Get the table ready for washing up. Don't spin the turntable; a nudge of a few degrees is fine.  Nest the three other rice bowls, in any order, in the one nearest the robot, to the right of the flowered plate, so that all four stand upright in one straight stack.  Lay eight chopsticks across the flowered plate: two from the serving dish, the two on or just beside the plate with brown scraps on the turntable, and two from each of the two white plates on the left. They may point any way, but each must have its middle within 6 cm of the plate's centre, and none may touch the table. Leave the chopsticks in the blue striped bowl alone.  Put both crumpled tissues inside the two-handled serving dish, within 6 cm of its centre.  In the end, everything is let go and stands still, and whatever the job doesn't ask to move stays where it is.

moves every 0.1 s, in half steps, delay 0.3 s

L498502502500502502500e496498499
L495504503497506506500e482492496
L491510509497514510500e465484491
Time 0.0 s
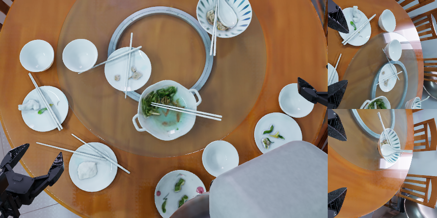C578 R605698321468558575592501539092e608688202 L417700267521559578597499475093e465678163

L486518512494520515500e447476489
L484526514491526519500e431466488
L485530518489532521500e417456490
L487536518487538522500e406446495
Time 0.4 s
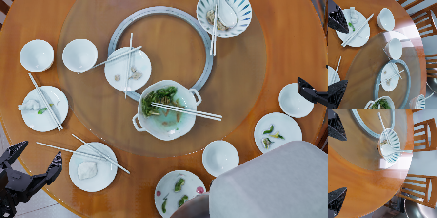C578 R605698321468558575592501539092e608688202 L415701268522561576595504469093e460676162

L489542519487544524500e399436502
L494550515487546522500e397426512
L499556510485548522500e398420524
L502560502483552520500e400416539
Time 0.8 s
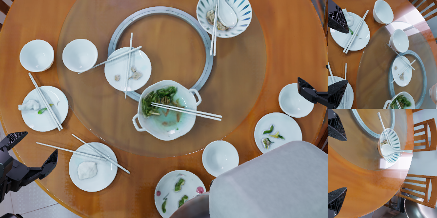C578 R605698321468558575592501539092e608688202 L412706272529570565583515447093e444667161

L506562497483552518500e404414553
L506564489482552516500e414414565
L511562479482552514500e422418578
L510556475482550512500e436422586
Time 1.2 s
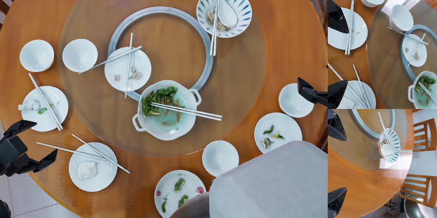C578 R605698321468558575592501539092e608688202 L412716275537580547556521420093e424651167

L510552469481550509500e447430594
L506546469483548506500e458440599
L506538469483542504500e470450597
L504532468483538504500e481460592
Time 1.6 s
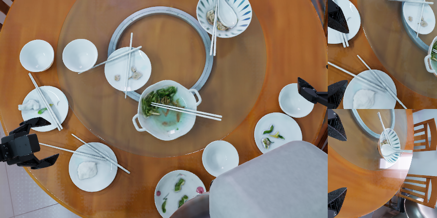C578 R605698321468558575592501539092e608688202 L415727272543587524522516404093e409636182

L506524473486536502500e488468585
L503520476488530502500e496478574
L504514482492524501500e500486559
L502508488494516501500e502488545
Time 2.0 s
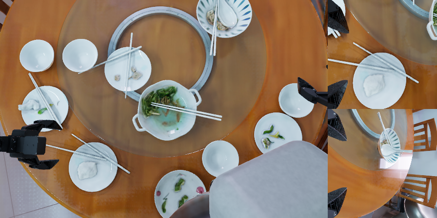C578 R605698321468558575592501539092e608688202 L417733267545589502492506401093e403626200

L499504492496510501500e502494529
Le500498512
hold
hold
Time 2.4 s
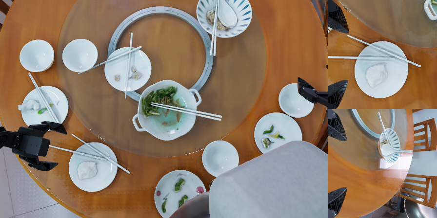C578 R605698321468558575592501539092e608688202 L418735264544589490477501403093e403623211

hold
hold
L500512500500500500460
L500524498500498500460
L499532492498498500460
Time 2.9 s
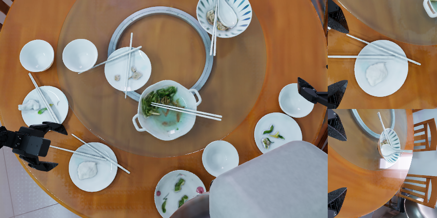C578 R605698321468558575592501539092e608688202 L418735264543589489476500403093e403622213

L499528490498500500460
L499528494498500500466
L501528496498500500476
L499524494498502502488
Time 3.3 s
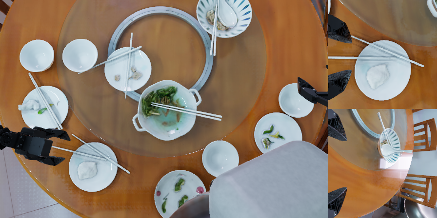C578 R605698321468558575592501539092e608688202 L418739264544589491477501403051e404623217

L501516496
L500508498498500500477
L500502498498500500477
L500500500500500500485
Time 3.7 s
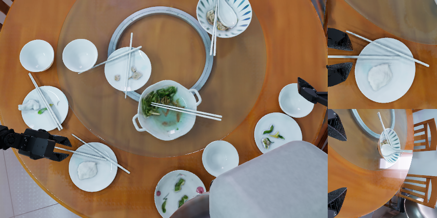C578 R605698321468558575592501539092e608688202 L418744264543589490476501403023e405624222

hold
hold
hold
L500490500
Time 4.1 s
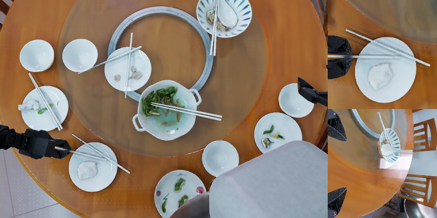C578 R605698321468558575592501539092e608688202 L418745263543589489476500403004e405624223

L498480502
L498474502
L498472500
L498472500
L498470502
L498474502
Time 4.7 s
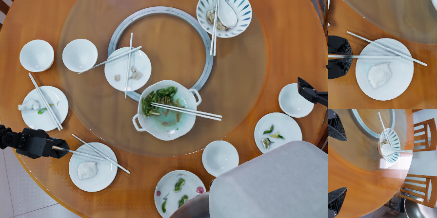C578 R605698321468558575592501539092e608688202 L417741264543589489476500403004e404623219

L500474502
L502472502
L501468504
L501468504
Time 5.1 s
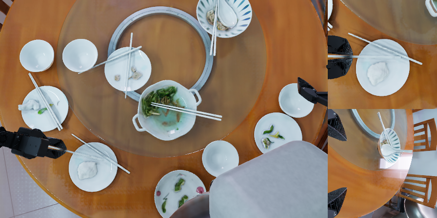C578 R605698321468558575592501539092e608688202 L417735263543589489476500403004e403622213

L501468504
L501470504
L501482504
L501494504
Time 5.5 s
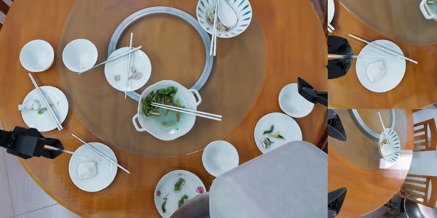C578 R605698321468558575592501539092e608688202 L417729263543589489476500403003e403624207

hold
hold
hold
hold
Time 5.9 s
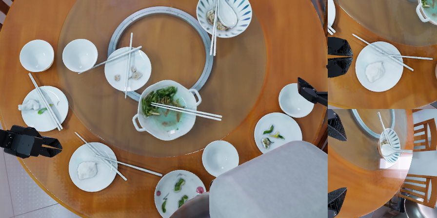C578 R605698321468558575592501539092e608688202 L417726264544589490476501403000e403625203

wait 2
L506504499e500500500
L527512498e500500500
L555524496496502499500e500502500
L585534488494504499500e500502500
L604538480496504501500e500504498
L619536472498504500500e501504494
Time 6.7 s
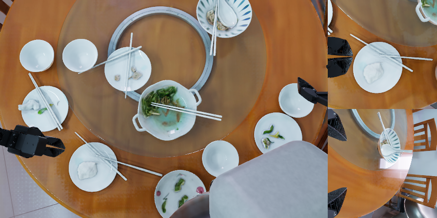C578 R605698321468558575592501539092e608688202 L420728264543589489476500403000e403625203

L630528466498506498500e500504498
L629522461500508500500e500502500
L625512459502506500500e500504500
L613502457502504498500e500504498
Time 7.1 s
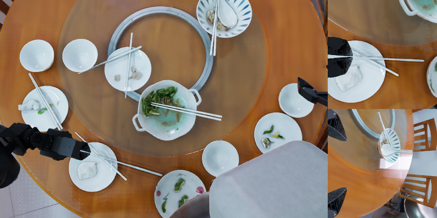C578 R605698321468558575592501539092e608688202 L440736260542590486475497403000e403625203

L596494463505504497500e500502498
L573492470e500502500
L545492482e500502500
L517496494e500500500
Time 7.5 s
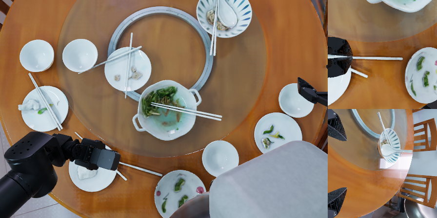C578 R605698321468558575592501539092e608688202 L463738253541590487472499404000e403626203

hold
hold
hold
hold
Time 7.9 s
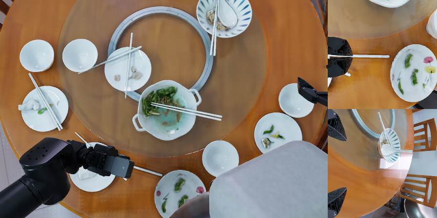C578 R605698321468558575592501539092e608688202 L471737250542590487471500404000e403626203

L500514500502500500522
L502526500502500500522
L501532494498500502518
L499526494498500502507
L497526494
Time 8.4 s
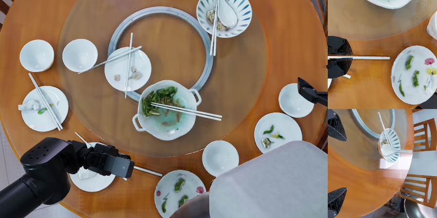C578 R605698321468558575592501539092e608688202 L471738251542590489472501404009e403625205

L499528494
L501524494
L499516496
L499508496498500500479
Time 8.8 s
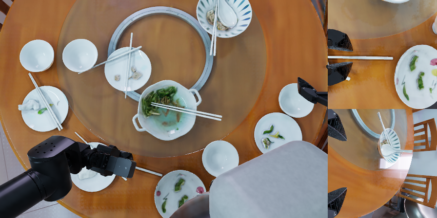C578 R605698321468558575592501539092e608688202 L471744251541590489472501404021e403624211

L500504498498500500479
L500502498500500498486
hold
hold
